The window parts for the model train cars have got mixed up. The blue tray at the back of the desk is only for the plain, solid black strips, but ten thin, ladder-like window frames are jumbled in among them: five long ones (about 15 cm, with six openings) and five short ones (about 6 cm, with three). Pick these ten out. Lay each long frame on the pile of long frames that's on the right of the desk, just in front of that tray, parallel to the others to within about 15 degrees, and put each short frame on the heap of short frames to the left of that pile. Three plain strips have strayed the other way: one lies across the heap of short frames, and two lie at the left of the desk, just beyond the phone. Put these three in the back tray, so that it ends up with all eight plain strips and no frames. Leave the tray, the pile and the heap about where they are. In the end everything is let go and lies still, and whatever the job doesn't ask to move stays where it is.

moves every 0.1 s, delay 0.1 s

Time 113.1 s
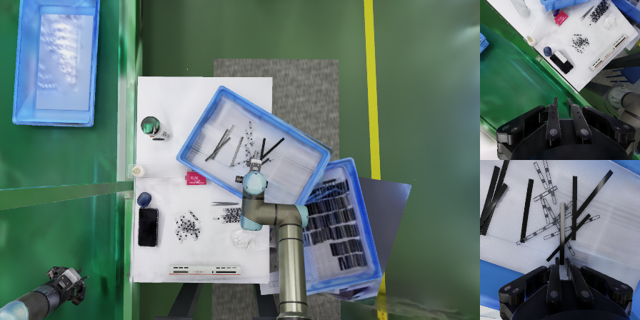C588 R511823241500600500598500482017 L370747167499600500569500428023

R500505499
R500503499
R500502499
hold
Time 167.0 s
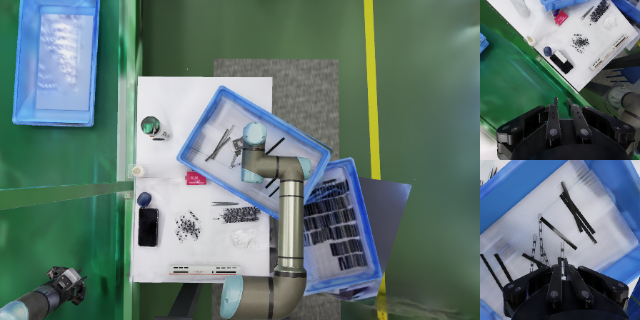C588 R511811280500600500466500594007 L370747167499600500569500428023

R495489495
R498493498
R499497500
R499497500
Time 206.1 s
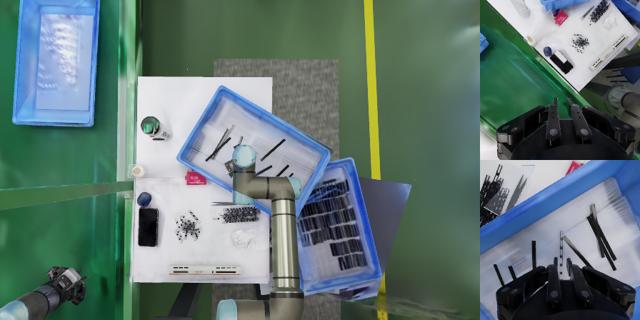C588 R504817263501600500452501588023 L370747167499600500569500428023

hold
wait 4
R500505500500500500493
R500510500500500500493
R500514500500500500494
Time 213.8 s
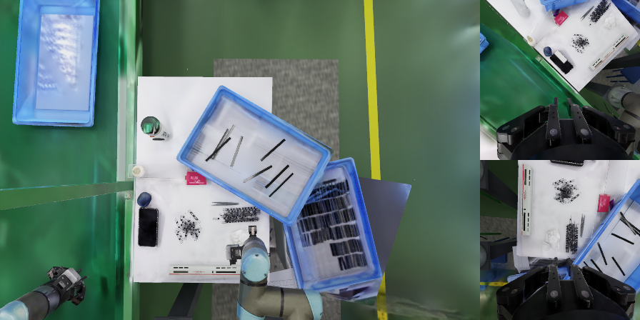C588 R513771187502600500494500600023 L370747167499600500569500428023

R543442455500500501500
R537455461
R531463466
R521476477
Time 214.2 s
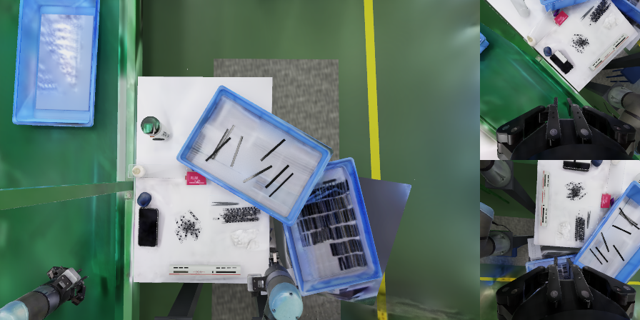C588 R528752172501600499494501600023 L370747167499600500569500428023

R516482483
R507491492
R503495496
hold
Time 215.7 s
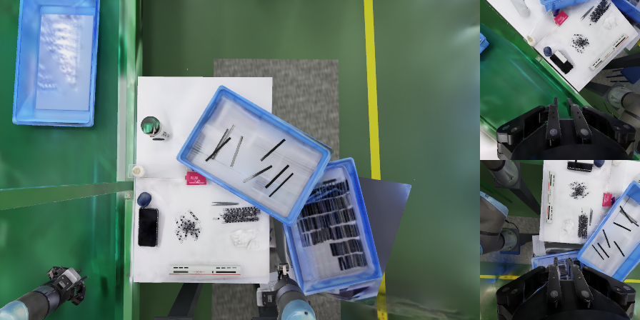C588 R533747167501600499494501600023 L370747167499600500569500428023

done
